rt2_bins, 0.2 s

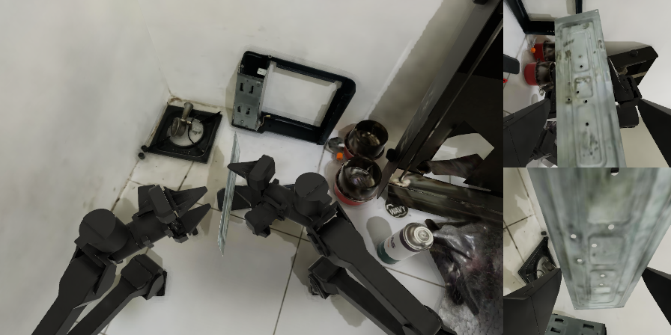R 182 -7 291, 51 85 -14, 14 8 99, 75. L 123 57 311, 52 -85 -4, -1 -5 100, 86. Camera -103 -45 862, 48 0 -88, -1 -100 -1

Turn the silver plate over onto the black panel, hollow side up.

0 117 127 138 137 110 137 64 113 121 127 123 132 109 0
